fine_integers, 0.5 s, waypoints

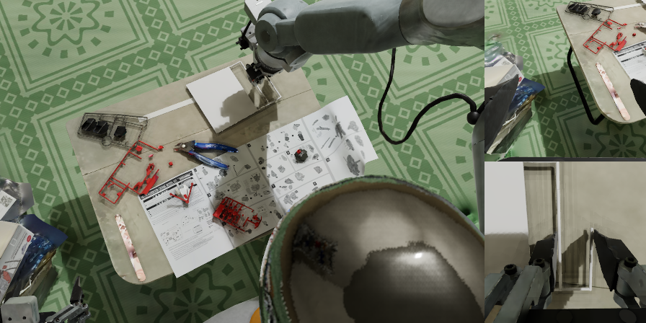R 591 -145 21, 21 4 -98, 20 -98 1, 32. L 291 333 176, 77 -22 -60, -25 -97 3, 92. Camera 55 85 1160, 31 -11 -94, -33 -94 0
59066,-14487,2093,-30918,-3190,-3352,3166,29058,33345,17605,26667,-3221,13351,9220

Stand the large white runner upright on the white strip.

57679,-15426,2370,-31335,1539,-3375,0,29058,33345,17605,26668,-3221,13351,9220
